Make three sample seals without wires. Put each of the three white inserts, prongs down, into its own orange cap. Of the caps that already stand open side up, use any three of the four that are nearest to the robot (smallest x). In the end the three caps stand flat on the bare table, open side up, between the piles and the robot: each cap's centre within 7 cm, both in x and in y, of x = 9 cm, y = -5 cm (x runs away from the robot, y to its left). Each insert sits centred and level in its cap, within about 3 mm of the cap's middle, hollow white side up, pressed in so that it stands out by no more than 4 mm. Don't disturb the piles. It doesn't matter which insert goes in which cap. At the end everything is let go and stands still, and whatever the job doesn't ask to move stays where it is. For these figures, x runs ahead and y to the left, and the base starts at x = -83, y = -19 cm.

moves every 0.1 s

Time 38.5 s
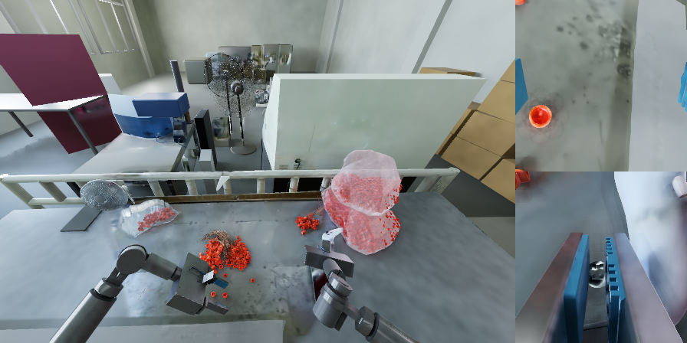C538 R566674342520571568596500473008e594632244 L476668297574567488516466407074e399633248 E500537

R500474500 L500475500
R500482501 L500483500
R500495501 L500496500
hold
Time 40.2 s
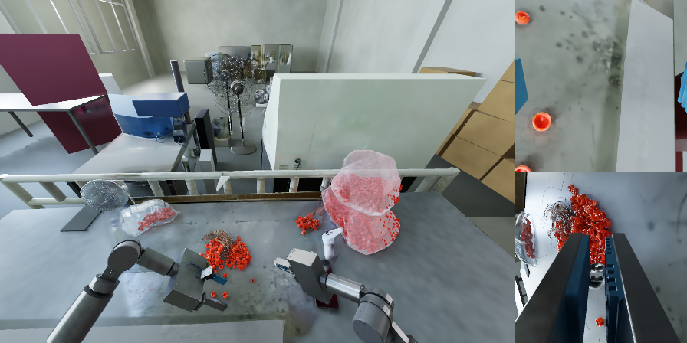C538 R518658321433551554535586463007e597634224 L476662298574566489516467407074e399632249 E500537

R489442496494511538500e505498474
R500443501495511535500e504497476
R509447503496511531500e503497478
R516454505496510527500e503497481
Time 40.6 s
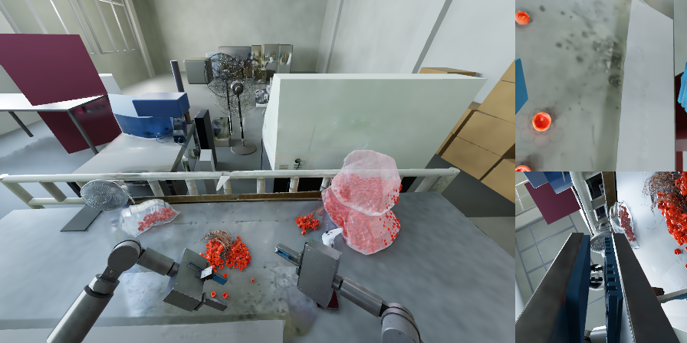C538 R519634322425518563483588455007e598633214 L476662298574566489516467407074e399632249 E500537

R518463505497508522500e502497486
R515473504497507516500e502498489
R509485503498504509500e501499494
R504495501e500500498
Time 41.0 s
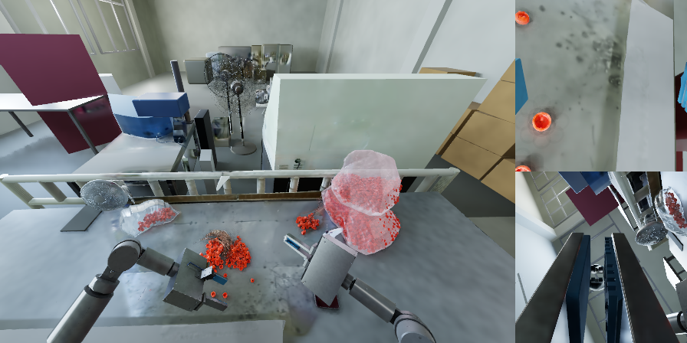C538 R524624323428505569462581455007e599632210 L476662298574566489516467407074e399632250 E500537

hold
hold
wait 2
L507495505500500498500e501499506
L526480518500499494500e503495520
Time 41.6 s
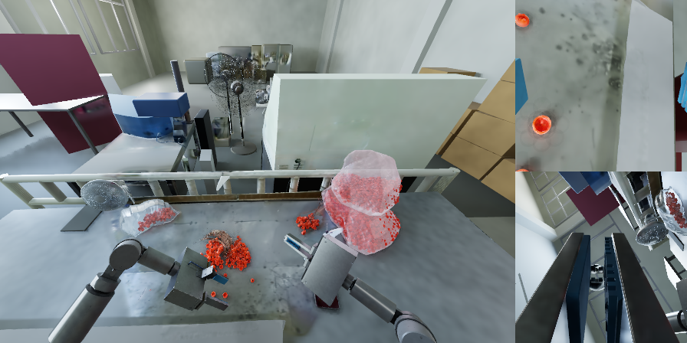C538 R524624323428505569462581455007e599632210 L478661299575565489516466407074e400631252 E500537

L547461531501498488500e506488536
L561445538500498485500e509481548
L566437539498498485500e511474554
L562435536497498486500e511469553
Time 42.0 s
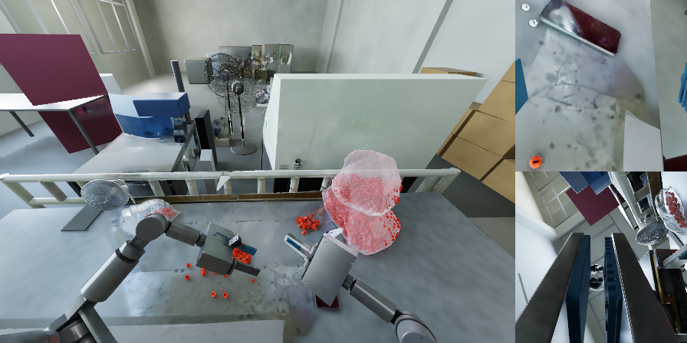C538 R524624323428505569462581455007e599632210 L504638314587547490511460409074e403623271 E500537

L553441530497497488500e510468546
L540453523497497492500e508472534
L523472513498498496500e505481521
L508489505e502493508
